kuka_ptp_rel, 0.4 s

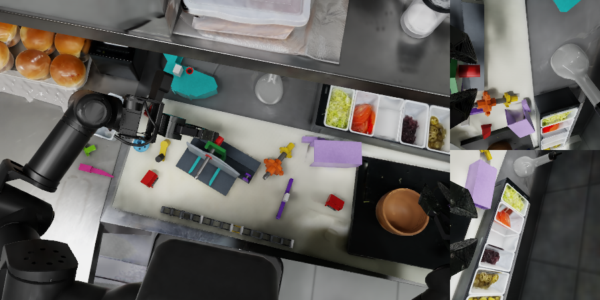R joints 6 -11 -46 -130 26 51 87, 381 -450 266, 77 30 -57, 37 -93 1, 30. L joints -23 41 -23 -93 95 67 8, 422 91 128, 19 -74 -65, -26 -68 69, 36. Camera 153 -9 1110, 23 6 -97, 23 -97 0

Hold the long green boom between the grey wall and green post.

L: PTP_REL {A1 -1.45, A2 0.94, A3 -2.69, A4 1.13, A5 3.01, A6 -0.46, A7 2.48}
L: GRIP(34.9)
